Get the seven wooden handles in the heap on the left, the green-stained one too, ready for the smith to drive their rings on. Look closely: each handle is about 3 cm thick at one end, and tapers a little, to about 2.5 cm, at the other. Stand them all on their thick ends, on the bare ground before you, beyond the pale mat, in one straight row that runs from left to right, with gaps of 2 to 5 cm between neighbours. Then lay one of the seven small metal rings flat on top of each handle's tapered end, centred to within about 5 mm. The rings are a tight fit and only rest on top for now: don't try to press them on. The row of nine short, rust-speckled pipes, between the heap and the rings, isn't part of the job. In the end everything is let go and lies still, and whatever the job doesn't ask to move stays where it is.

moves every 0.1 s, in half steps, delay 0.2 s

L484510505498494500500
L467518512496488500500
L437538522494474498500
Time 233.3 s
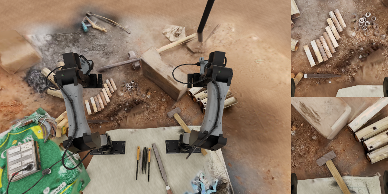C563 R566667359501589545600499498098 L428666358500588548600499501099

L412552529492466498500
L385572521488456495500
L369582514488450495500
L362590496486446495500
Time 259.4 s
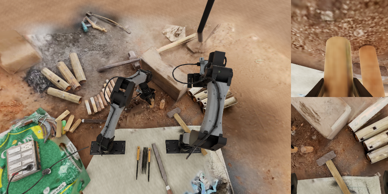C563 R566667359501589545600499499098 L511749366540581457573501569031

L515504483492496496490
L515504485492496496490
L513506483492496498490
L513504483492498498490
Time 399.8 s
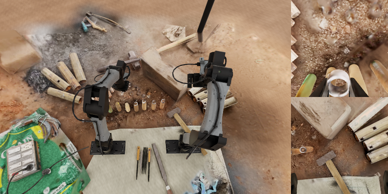C563 R566667359501589545600499499098 L457726375500600510598502480025

L534518432506510496500
L535518456504504496500
L523508477
L511498487
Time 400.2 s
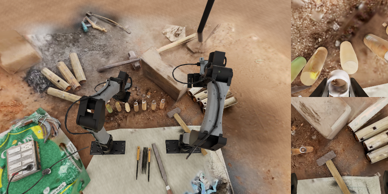C563 R566667359501589545600499499098 L462730362501599510596501473025

L504494492
L504492492
L504492492
L504492492
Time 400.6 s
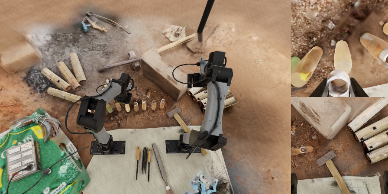C563 R566667359501589545600499499098 L463730361501599510596501474025

L504492494
L504494496
L502498496
hold
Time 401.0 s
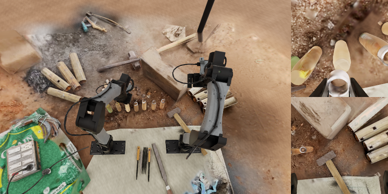C563 R566667359501589545600499499098 L463729360502599512597501474025

hold
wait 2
L506514502
L510528507
L506532502
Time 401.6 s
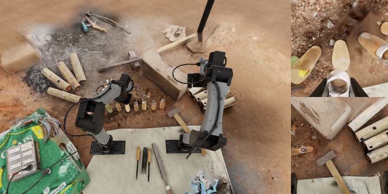C563 R566667359501589545600499499098 L464730361503599513596501474025

L500536496494500504500
L496536492492500504500
L496534492492500504500
L496528494492500504500
